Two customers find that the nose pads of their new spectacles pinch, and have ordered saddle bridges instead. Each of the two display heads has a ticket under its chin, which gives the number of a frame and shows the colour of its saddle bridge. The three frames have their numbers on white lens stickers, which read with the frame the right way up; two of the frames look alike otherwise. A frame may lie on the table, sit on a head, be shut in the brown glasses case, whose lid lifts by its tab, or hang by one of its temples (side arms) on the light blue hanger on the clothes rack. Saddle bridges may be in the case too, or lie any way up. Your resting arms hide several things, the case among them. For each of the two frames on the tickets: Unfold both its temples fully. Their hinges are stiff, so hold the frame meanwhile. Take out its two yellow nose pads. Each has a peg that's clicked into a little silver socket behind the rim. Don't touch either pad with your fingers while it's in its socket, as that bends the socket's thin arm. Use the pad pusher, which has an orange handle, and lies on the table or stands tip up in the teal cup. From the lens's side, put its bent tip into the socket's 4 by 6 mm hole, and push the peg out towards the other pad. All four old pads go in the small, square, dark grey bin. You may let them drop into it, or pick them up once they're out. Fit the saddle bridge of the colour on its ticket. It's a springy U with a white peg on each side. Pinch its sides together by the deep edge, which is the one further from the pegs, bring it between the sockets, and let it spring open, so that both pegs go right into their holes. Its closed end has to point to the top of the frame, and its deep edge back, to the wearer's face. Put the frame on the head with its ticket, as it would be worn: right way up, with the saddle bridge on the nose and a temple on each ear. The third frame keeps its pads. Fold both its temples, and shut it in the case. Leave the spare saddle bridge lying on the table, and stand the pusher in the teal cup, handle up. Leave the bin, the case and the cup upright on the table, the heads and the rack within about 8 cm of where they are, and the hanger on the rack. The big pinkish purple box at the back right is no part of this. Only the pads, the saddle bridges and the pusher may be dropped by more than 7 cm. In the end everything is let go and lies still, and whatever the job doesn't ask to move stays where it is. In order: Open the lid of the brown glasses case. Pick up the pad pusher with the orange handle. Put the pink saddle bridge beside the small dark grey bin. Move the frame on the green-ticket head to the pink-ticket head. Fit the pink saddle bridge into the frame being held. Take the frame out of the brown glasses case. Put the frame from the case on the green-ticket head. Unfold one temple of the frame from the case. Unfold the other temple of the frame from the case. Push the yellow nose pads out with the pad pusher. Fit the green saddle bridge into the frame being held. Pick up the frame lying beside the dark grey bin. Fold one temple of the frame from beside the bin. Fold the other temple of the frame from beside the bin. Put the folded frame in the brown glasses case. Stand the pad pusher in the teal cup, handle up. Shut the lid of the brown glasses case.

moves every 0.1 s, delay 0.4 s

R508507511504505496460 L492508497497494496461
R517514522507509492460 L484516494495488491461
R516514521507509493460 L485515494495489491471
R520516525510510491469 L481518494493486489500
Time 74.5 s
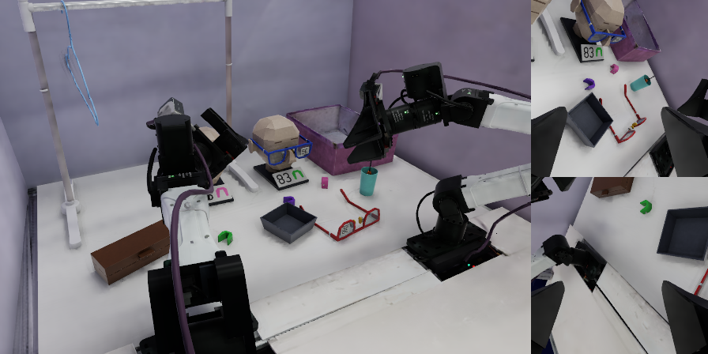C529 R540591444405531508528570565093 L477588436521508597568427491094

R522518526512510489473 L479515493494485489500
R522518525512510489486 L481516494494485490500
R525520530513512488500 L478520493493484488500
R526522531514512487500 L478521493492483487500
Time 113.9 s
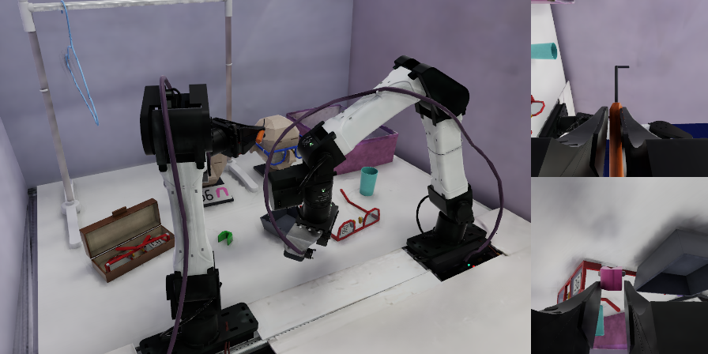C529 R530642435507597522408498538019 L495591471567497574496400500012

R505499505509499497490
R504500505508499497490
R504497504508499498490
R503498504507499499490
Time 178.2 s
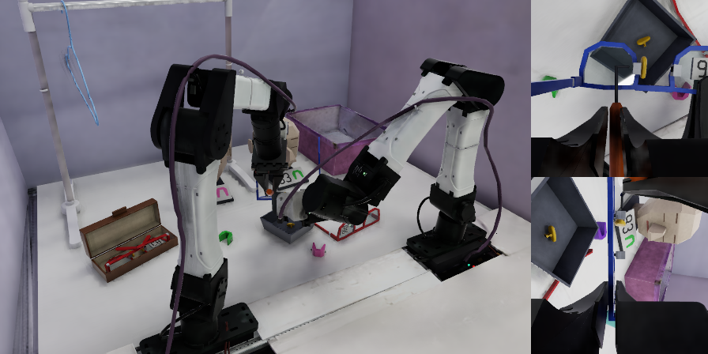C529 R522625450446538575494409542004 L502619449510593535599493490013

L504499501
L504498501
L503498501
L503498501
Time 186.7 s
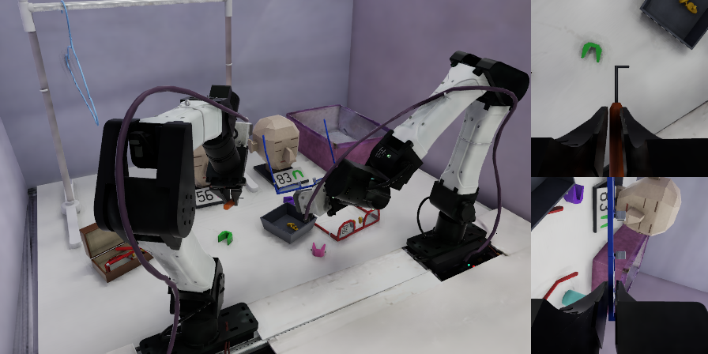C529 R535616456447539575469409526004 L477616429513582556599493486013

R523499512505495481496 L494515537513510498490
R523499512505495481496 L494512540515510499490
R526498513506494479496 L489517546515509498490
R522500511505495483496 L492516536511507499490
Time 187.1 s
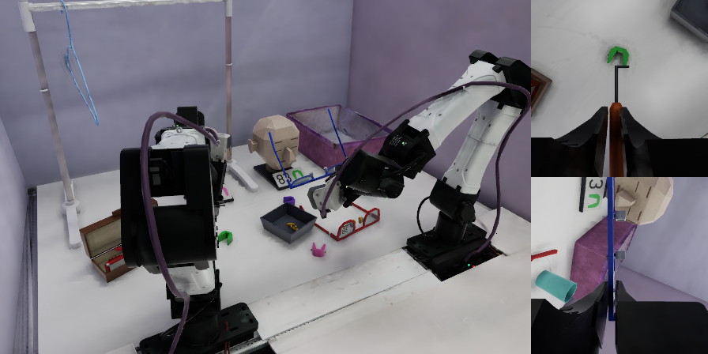C529 R542611460449540576456412516004 L468623433517576563598493482013

R522500511505494482496 L492514537513508499490
R523500511506494480496 L492512540515508499490
R527498513506494478496 L488518544515508498490
R521500510505495482496 L492516535512506498490
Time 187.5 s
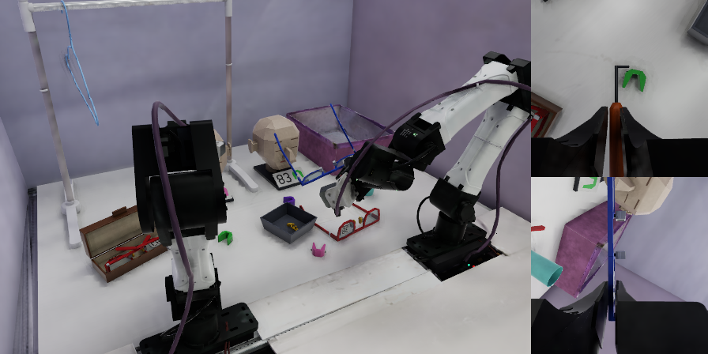C529 R548608463451541577446417510004 L464630442520571568597494477013

R522501511505495481496 L492514535513507499490
R523502511506494479496 L492512536515507499490
R524501512506494479496 L490515537514507499490
R521500510505495482496 L492515532512506499490
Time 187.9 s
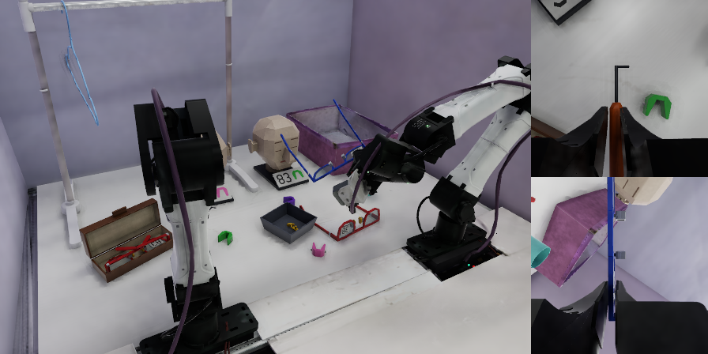C529 R553604467452541577437423502004 L460637450523565572596494474013

R520502509505494481496 L497507525511506500490
R518503508504495481496 L500499521511505500490
R518504508504495481496 L501498516509505500490
R516504507503495483496 L501501512507504499490
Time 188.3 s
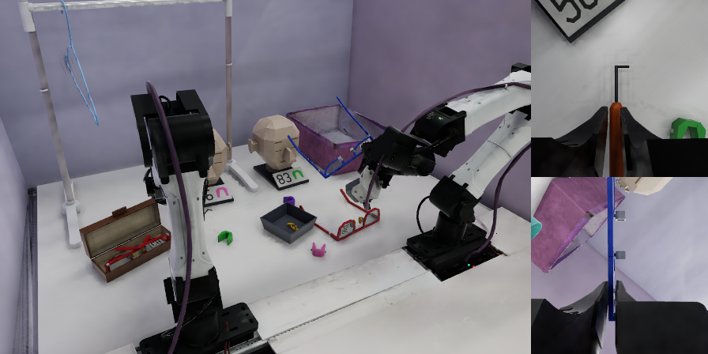C529 R559601470454542578429429496004 L456644457526560575596495472013

R513505505503495484496 L502504508504504499490
R511505504502496486496 L503505506503503499490
R508507503501497488496 L504504505503503499490
R506509502500498490496 L504506504503503499490
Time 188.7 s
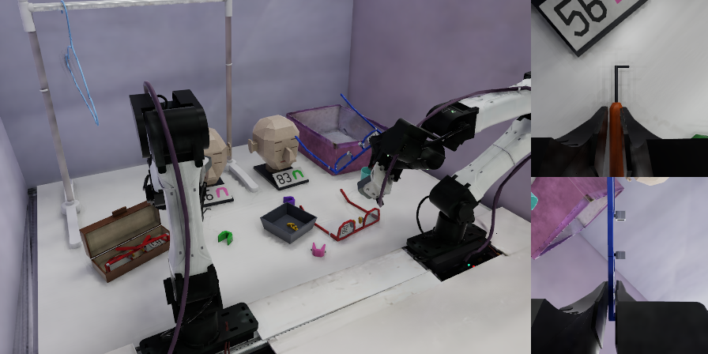C529 R564599472456542579422438490004 L456644461527555579595498470013

R504509501499498493496 L504509503502503499490
R502509500498498494496 L505513502501503498490
R502509500498498495496 L505511501501503498490
R502510500497499495496 L505508501501503498490
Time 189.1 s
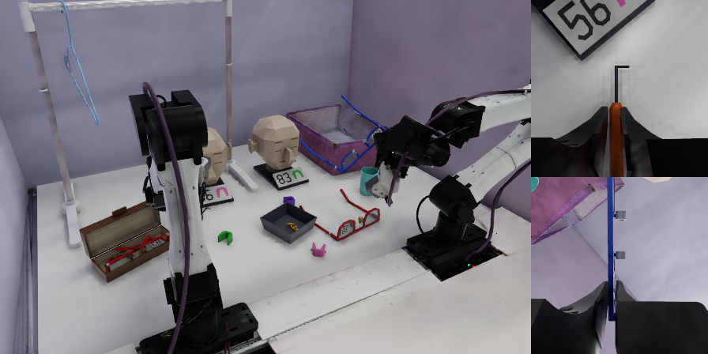C529 R566598474457542580418444486004 L455645462526554580595499469013

R502509500498499496496 L505504501502503498490
R501506499498499497496 L505503501502503498490
R500504499 L506504500501503498490
L506505500501503498490
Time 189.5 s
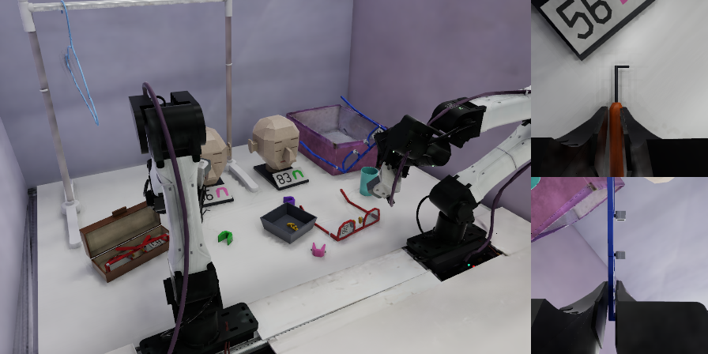C529 R567598474457544579417446485004 L455647462526554580595499469013

L505504500500503498520
L504503500500502499520
L502503499499501499519
hold
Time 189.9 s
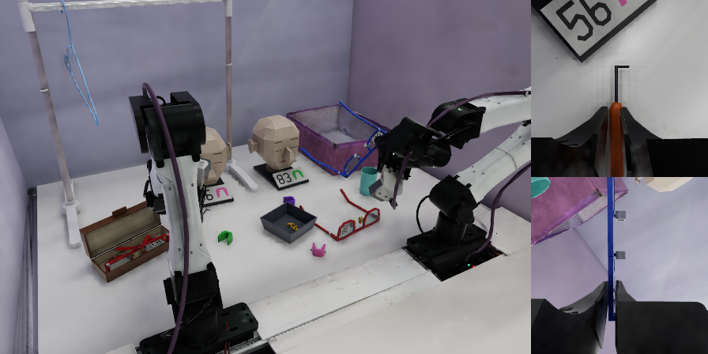C529 R567600473458546578416448485004 L455647463527553580595499468013

hold
hold
hold
hold
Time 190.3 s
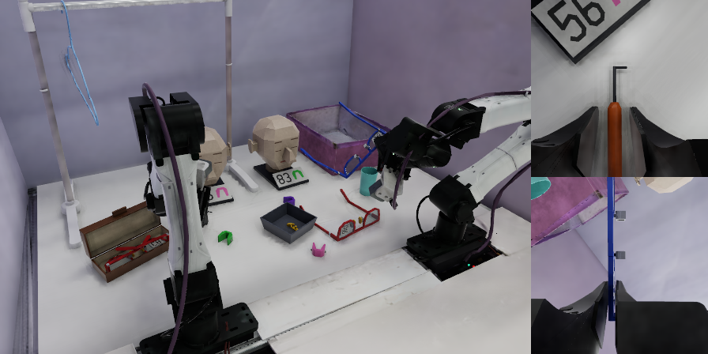C529 R567600473458547578416448486004 L456648463530552580594497467032

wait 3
R503501503501502499496 L501487499
R506503505501503498496 L502473498
R506503505501503498496 L514467493496499502500
R504503503 L525461492494498503500
R502501501 L528465493494498504500
L534476489491496503500
L532486485488493503500
L535489482487492504500
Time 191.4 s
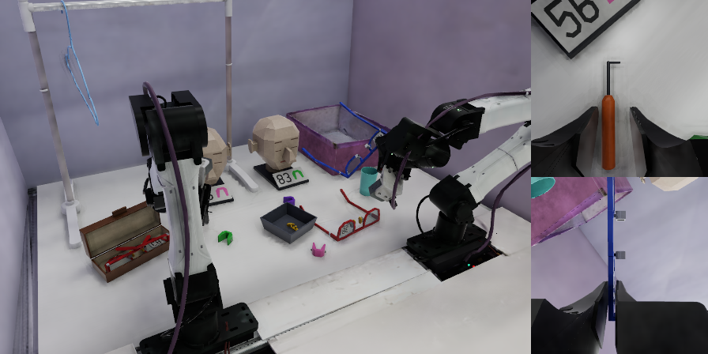C529 R568601475460547579415449488004 L459642460529555578594497466032

L525489488491492503500
L523485489492491504500
L524484490492490504500
L531482488491490505500
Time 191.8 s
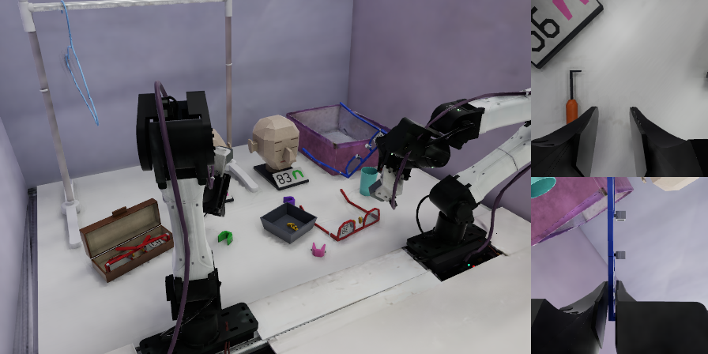C529 R568601475460547579415449488004 L472638456530564571593497464032

L526481492494492503500
L524484490494491504512
L524486489493490504512
L532486487492490505509
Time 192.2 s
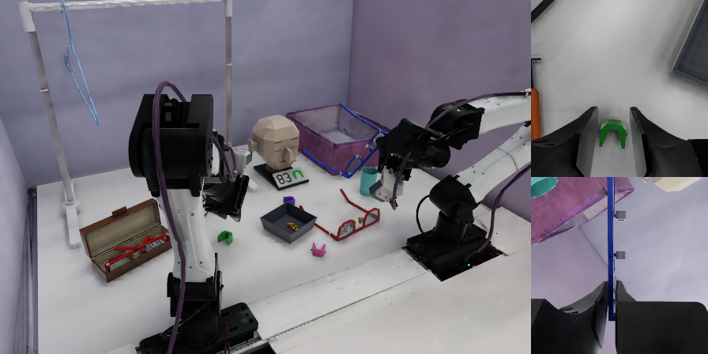C529 R568601475461547579414450488004 L483637451526572564594497466032

L528486491494492503500
L525491490493490504500
L524498487491489505500
L532499485490490506500
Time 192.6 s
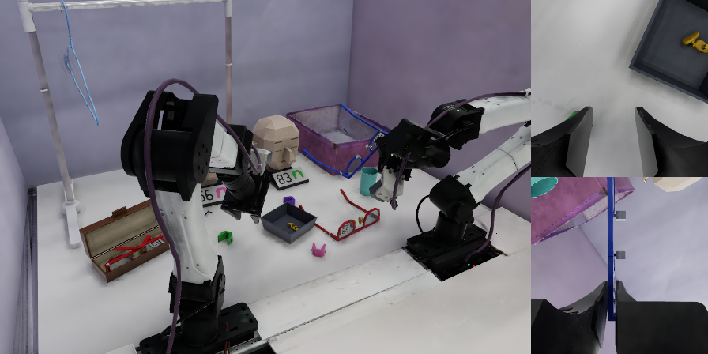C529 R568601475461547579414450487004 L493635447523578558594497467043

L528497488493492504500
L526496489493491504500
L526496488493490505500
L532496487492491505500
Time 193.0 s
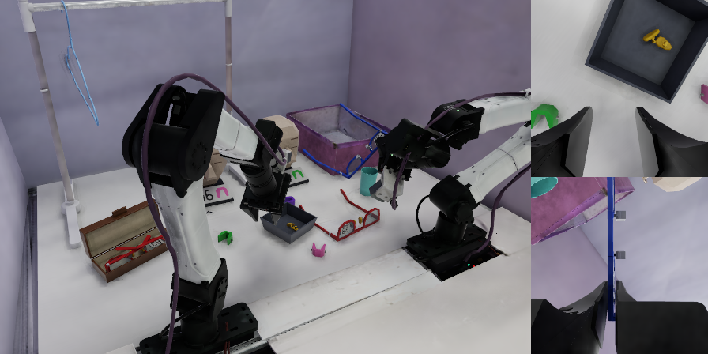C529 R568601475461547579414450487004 L503635443518584550595498469043

L529496489494492504500
L521496489495492504500
L515496492496491505500
L516495493497493505500
